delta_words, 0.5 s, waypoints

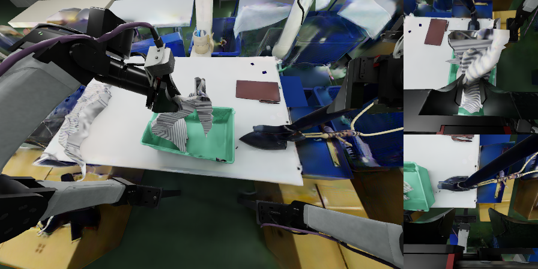R 362 273 188, 5 90 44, 100 -2 -9, 87. L -84 295 242, 86 51 0, -2 3 -100, 37. Camera 567, -5 91 42, 100 6 0

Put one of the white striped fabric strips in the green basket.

R right 0 L left 1 down 5 near 7 tipnear 3 cw 1 close 37
